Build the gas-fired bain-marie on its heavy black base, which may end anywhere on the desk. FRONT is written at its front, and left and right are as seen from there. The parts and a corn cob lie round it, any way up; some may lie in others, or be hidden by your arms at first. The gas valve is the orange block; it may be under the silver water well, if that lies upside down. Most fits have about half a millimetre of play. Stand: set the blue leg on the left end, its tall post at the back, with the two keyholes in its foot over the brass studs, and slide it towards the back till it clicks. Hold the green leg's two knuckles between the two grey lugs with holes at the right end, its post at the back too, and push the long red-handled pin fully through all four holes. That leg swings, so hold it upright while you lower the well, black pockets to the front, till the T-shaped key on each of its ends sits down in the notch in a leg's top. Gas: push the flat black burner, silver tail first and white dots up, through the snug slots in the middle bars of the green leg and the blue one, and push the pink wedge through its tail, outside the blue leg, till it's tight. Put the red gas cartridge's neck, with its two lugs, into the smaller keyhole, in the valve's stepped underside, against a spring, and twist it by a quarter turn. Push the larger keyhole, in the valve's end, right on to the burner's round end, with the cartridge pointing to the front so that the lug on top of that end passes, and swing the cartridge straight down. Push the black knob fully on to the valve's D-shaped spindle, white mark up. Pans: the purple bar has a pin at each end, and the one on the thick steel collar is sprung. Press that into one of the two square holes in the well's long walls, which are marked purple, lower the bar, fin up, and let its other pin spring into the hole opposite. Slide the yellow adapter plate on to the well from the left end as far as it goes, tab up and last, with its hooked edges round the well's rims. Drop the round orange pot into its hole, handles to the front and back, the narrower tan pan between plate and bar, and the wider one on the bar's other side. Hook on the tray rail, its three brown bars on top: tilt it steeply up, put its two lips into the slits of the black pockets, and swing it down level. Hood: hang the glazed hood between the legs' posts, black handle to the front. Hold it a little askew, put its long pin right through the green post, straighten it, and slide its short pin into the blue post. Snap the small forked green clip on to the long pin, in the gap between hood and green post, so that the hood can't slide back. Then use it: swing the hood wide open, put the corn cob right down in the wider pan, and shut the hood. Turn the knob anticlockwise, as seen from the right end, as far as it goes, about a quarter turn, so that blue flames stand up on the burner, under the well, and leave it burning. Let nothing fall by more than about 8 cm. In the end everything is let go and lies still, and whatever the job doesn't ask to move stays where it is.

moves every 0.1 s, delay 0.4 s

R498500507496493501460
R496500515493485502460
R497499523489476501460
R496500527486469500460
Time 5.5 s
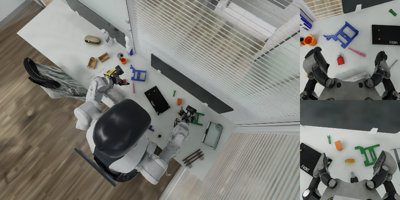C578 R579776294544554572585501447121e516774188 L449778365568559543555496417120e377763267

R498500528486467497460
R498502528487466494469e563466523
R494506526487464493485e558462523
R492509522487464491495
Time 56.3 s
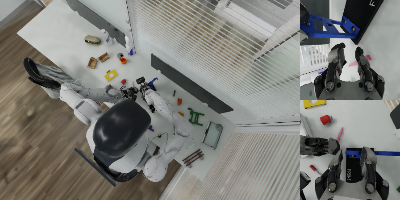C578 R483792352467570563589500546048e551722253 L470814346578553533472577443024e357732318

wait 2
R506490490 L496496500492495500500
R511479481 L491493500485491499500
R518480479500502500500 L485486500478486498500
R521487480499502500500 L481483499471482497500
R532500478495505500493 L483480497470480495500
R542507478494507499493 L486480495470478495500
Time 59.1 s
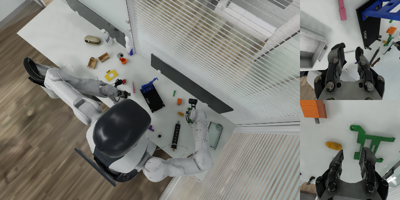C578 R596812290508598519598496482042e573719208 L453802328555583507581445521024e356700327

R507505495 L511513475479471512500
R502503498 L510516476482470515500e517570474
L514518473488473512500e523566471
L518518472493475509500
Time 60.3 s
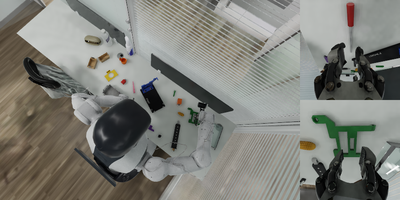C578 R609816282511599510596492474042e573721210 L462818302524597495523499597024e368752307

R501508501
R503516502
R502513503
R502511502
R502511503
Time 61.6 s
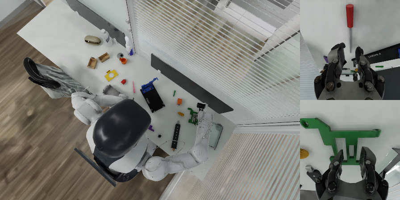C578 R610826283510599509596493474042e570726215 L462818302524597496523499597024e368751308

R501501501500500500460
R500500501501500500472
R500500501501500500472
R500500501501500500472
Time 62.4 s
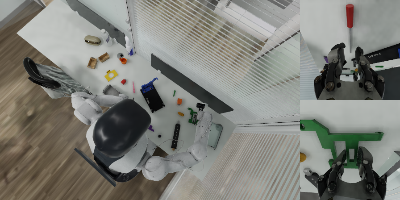C578 R611828284510599509596493474028e570727217 L462818302524597496523499597024e368751308

R501485501
R500471501
R496464504500502503490
R489466507501503506490
R476473513503507511490
R466479517503510516490
R464485517503511515490
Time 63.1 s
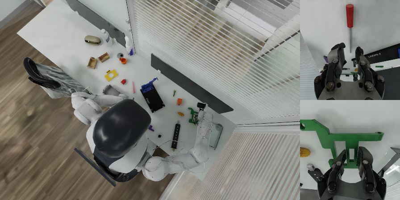C578 R609820284508599510596495473028e571724214 L462818302524597496523499597024e368751308

R468489515503512513490
R472493509502510512490
R478495506502508510490
R465492509505513515490
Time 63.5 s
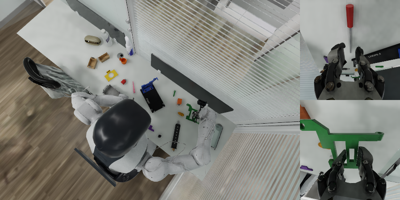C578 R598811290491598515591514461028e572722213 L462818302524597496523499597024e368751308

R450488514509518520490
R440487517518519522490e495523457
R433487516523519523490e490528447
R428490511528516523490
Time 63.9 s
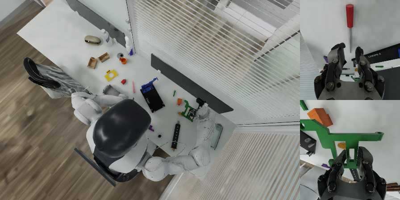C578 R585808294476594523579533448028e571725209 L462818302524597496523499597024e368751308

R427491509532513521490
R427495507532511521490
R427498508531510522490
R434503507525510521490
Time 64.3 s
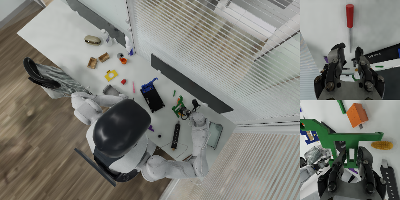C578 R559802304460568561547572450028e568733194 L462818302524597496523499597024e368751308

R441506506520509520490e467544501
R459510502512507513490e471535501
R474513500506506508490
R490506500503504504490
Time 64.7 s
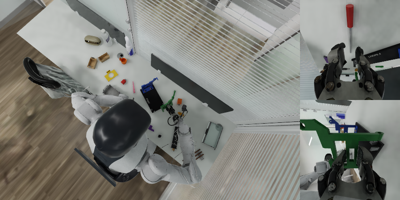C578 R532798309459520589516598485028e560744184 L462818302524597496523499597024e368751308

R496502500
hold
hold
hold
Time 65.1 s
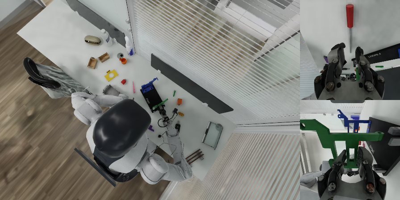C578 R519802309465503594502600497028e552755184 L462818302524597496523499597024e368751308

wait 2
R501502501
R501505501
R500506501501499501490
R499506500
R498504500
R498501500
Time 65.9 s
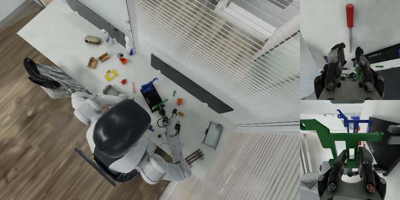C578 R520802309466503594502600498028e551756185 L462818302524597496523499597024e368751308

R497500500
R497500500
R497500500
R498500499
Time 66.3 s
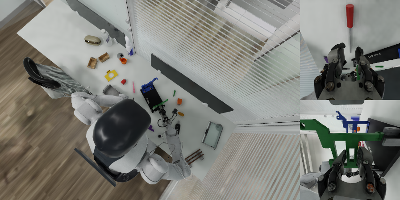C578 R521804310466502594501600498028e550757185 L462818302524597496523499597024e368751308

R498499499
R497500499
R497500499
R498500499
R498500499
R497500499
R497500499
R498500499
R498500499
R497500499
R497500499
R498500499
R498500499
R497500499
R497500499
R498500499
R498500499
R497500499
R497500499
R496500499
R495500498
R495500498
R497500498
R498500499
R498500499
R498500499
R498501499
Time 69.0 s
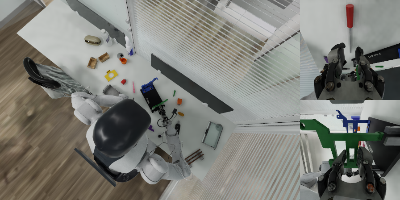C578 R520804310465502594501600499028e550757185 L462818302524597496523499597024e368751308

R498501499
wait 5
R501500499
R502500499
R501500500
hold
hold
hold
R500503500
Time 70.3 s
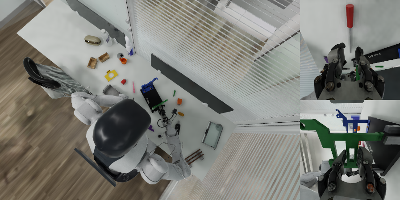C578 R520804309465502594501600498028e550757185 L462818302524597496523499597024e368751308

R500506500
R499504500
R499504500
R499506500
R499505500
R499505500
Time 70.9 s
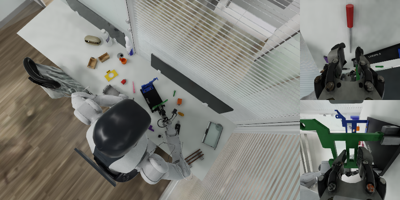C578 R520805309465502594501600498028e550757186 L462818302524597496523499597024e368751308

R499505500
R499504500
R499502500
hold
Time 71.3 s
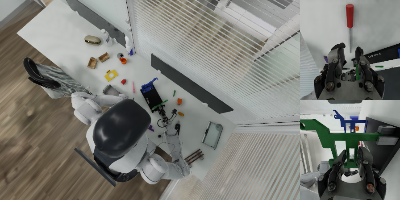C578 R520807309465502594501600498028e549758187 L462818302524597496523499597024e368751308

hold
hold
R499500500501499500509
R498499500
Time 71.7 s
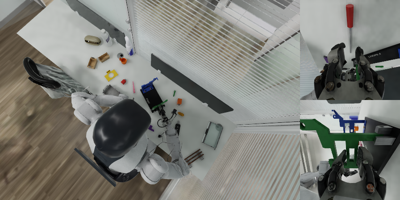C578 R520808309465502594501600498028e548758187 L462818302524597496523499597024e368751308

hold
hold
hold
hold
L501509500
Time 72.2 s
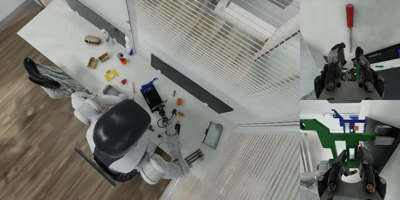C578 R520808309465501594501600499028e548759187 L462818302524597496523499597024e368751308

L502516500
L502512499
L502510498
L504510499
L503510498e505501505
L503508499e504500506
L501506500
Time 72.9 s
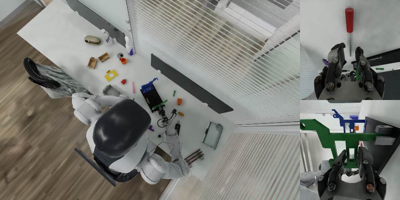C578 R520808309465501594501600499028e548759187 L462823302524597496523499597024e368752308

L501506500
L502506500
L502506499
L503505499
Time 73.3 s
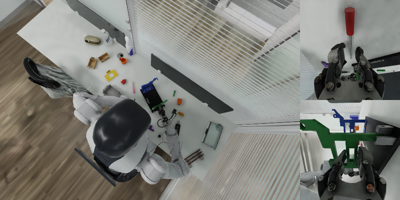C578 R520808309465501594501600499028e548759187 L463827302524597495523499597024e370753308

L502503499500500500476
L501502499500500500476
L500501500500500500487
L500501500500500500495
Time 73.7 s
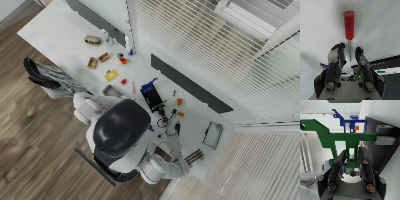C578 R520808309465501594501600499028e548759187 L464829302524597496523499597024e370753308

L500501500500500500495
L500501500500500500495
hold
hold
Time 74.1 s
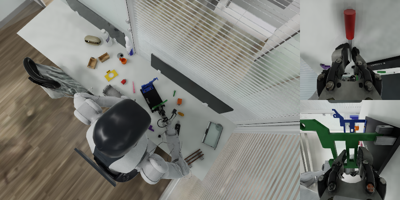C578 R520808309465501594501600499028e548759187 L464829302524597496523499597005e371753308

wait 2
L500489500
L501478500499499500495
L505479497495495499495
L509486495491491498495
L512494491485486497495
L515499487480482497495e502504495
L512501490483484498495e502503496
L509501495488488498495
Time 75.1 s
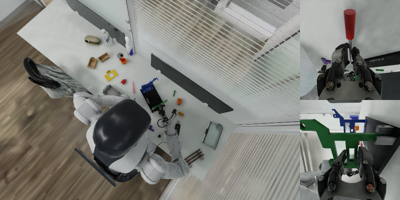C578 R520808309465501594501600499028e548759187 L466822300525596490516506598005e370753308

L510500493487488498495
L510501491486487498495
L510501492487488498495
L508501492488489499495
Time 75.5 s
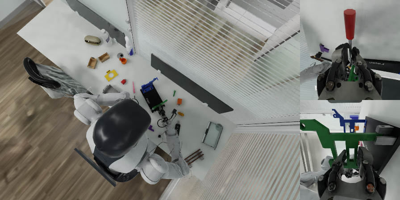C578 R520808309465501594501600499028e548759187 L471822295533590473496530595005e371755306

L509501492487488498495
L510501491485487498495
L508502492487488499495
L508501493489489498495
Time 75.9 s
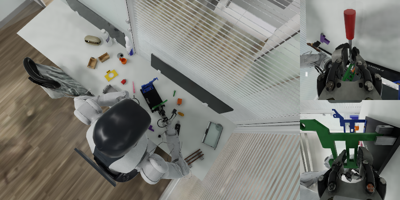C578 R520808309465501594501600499028e548759187 L475822292541583463481548586005e371757301

L507500493490491498495
L506501494491492499495
L504500497495495500495
hold
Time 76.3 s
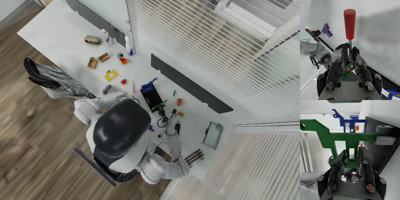C578 R520808309465501594501600499028e548759187 L479822288550574455469563571005e372759296

hold
hold
hold
L503499500
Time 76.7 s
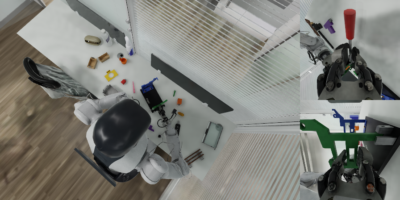C578 R520808309465501594501600499028e548759187 L480822287554570454465569564005e372760293

L505500501
L504500502
L504500502
L505500501499501499495
L504500501e506505494
Le504504494
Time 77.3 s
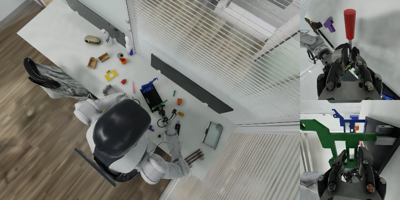C578 R520808309465501594501600499028e548759187 L482822287554570454465569563005e373760293

hold
hold
hold
L500501500
